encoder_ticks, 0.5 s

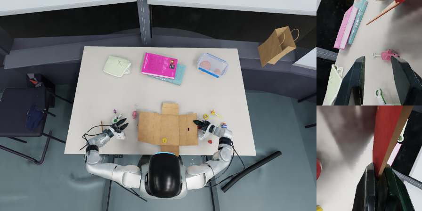R joints -43 -61 39 47 -88 -56 -49, 316 -208 51, 48 75 -45, 3 50 87, 2. L joints -34 83 -66 33 -9 -64 10, 296 220 91, 67 -68 -29, -55 -20 -81, 29. Camera 57 32 1079, 33 -1 -94, 2 -100 1
1554,1356,2488,2588,1042,1412,1485,2,1666,2987,1292,2421,1945,1317,2160,29

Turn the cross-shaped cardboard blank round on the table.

1944,1214,2347,2118,1442,1725,1853,0,1738,3087,1245,2113,1705,1549,2214,30
